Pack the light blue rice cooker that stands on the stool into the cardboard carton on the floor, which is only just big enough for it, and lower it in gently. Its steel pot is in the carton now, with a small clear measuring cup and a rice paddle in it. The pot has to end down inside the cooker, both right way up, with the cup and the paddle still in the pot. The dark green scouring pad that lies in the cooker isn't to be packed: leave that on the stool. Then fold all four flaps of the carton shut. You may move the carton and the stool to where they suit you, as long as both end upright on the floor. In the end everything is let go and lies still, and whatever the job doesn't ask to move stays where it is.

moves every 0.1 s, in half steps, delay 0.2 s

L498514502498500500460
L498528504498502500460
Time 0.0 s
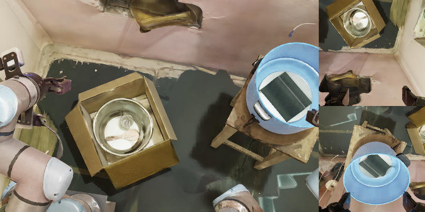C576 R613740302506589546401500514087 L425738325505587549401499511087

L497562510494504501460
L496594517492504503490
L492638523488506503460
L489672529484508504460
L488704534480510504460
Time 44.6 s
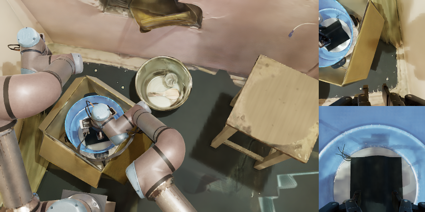C576 R421961330480598493476502597056 L380884385500600500404500527026

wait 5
R496504502
R494508505
R492522505
R490538503
R490544503
R488548501
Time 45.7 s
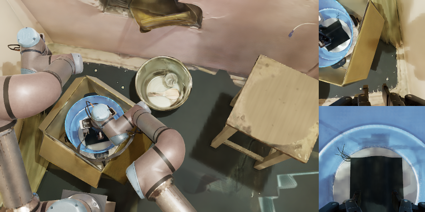C576 R420963330480598493476502597056 L380884385500600500404500527026

R492542501
R494534501
R496524500
R498514500
R498508498
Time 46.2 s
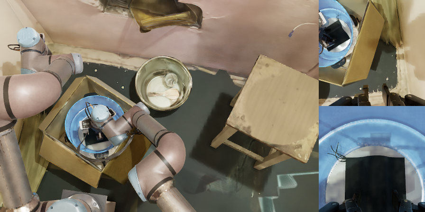C576 R419969331480598493476502597056 L380884385500600500404500527026

R500504498
R500504498500500498460
R500502500500500498460
R500502500500500498460
hold
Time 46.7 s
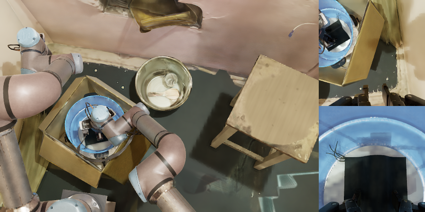C576 R419969331480598493476502597056 L380884385500600500404500527026

R502502500500500500460
R504502498500500500467
R504504496500500500470
R504504496500500500471
R504504496500500500471
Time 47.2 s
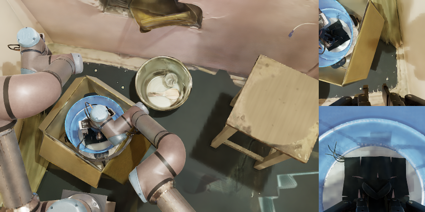C576 R418969331480598494476502597029 L380884385500600500404500527026

R504504496
R504504496
R504504496
R504504496
R504504496
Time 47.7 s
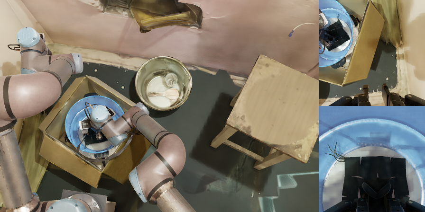C576 R418969331480598494476501597028 L380884385500600500404500527026

R504504496
R504504496
R504504496
R504504496
R504504496
R504504496
R504504496
R504504496
R504504496
R504504496
R506504495
R506504495
R506504495
R506504495
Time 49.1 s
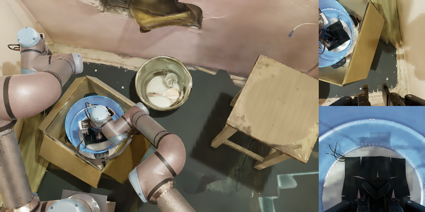C576 R418969331480598494476501597026 L380884385500600500404500527026

R506504495
R506506495
R506506495
R506506495
R506506495
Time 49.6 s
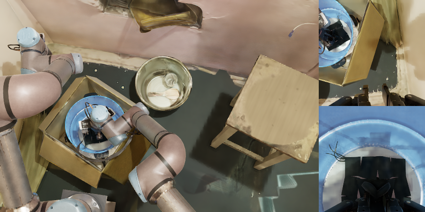C576 R418969331480598494476501597024 L380884385500600500404500527026

R506506495
R505506493
R505506493
R505506493
R508502495498500498478
